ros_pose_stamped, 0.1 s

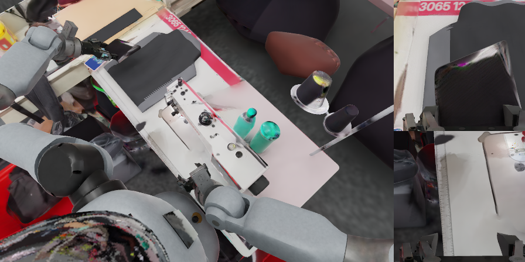R 202 139 232, 6 58 -81, 99 -11 0, 66. L 300 759 207, 70 0 -71, 0 -100 0, 66. Camera 118 -10 1069, 23 27 -94, 76 -65 0
right_pose: {position: {x: 0.2019, y: 0.1392, z: 0.2316}, orientation: {x: -0.708, y: -0.636, z: -0.228, w: 0.206}}
right_gripper: {position: 0.0665}
left_pose: {position: {x: 0.3001, y: 0.7590, z: 0.2071}, orientation: {x: -0.925, y: -0.002, z: -0.381, w: 0.000}}
left_gripper: {position: 0.0665}

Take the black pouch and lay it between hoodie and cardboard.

right_gripper: {position: 0.0667}
left_pose: {position: {x: 0.3097, y: 0.7789, z: 0.2024}, orientation: {x: -0.924, y: -0.034, z: -0.380, w: 0.013}}
left_gripper: {position: 0.0406}
